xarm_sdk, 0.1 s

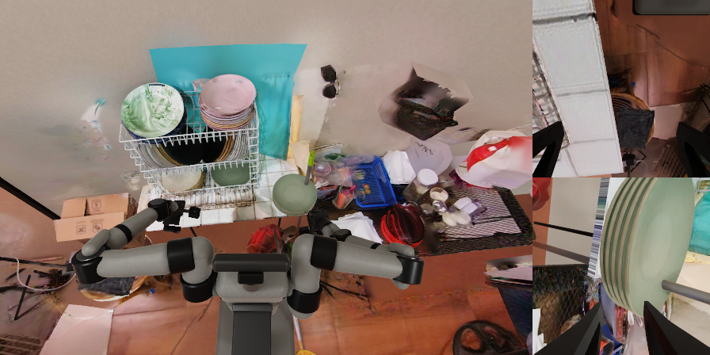R 333 -248 81, 70 33 -63, 57 28 77, 32. L 295 334 84, -4 -1 -100, -100 0 4, 89. Camera -173 -19 1220, 52 -2 -85, 0 -100 2
right.set_servo_cartesian([333.3, -248.2, 81.5, 129.3, 0.1, 115.7])
right.set_gripper_position(302)
left.set_servo_cartesian([294.7, 333.8, 84.3, 177.8, -0.5, -89.9])
left.set_gripper_position(845)

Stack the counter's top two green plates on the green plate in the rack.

right.set_servo_cartesian([337.4, -246.3, 77.6, 129.8, 0.3, 115.2])
right.set_gripper_position(298)
left.set_servo_cartesian([293.1, 335.2, 83.5, 177.5, -0.8, -89.5])
left.set_gripper_position(844)
